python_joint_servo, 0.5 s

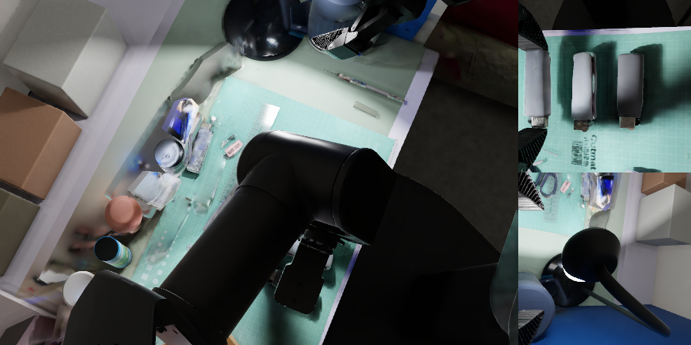R joints 36 -11 -7 -159 -15 82 -3, 272 -243 200, 57 4 -82, 12 -99 4, 105. L joints -58 12 -111 -100 -99 -66 -33, 164 -6 30, 0 -7 -100, 100 3 0, 86. Camera 197 142 878, 9 -21 -97, -91 -40 0
right.servo_j([0.634, -0.189, -0.121, -2.767, -0.268, 1.423, -0.057])
right.gripper.move(0.105)
left.servo_j([-1.007, 0.216, -1.935, -1.751, -1.727, -1.146, -0.570])
left.gripper.move(0.086)

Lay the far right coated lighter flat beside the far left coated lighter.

left.servo_j([-0.971, 0.211, -1.941, -1.725, -1.848, -1.152, -0.486])
left.gripper.move(0.080)
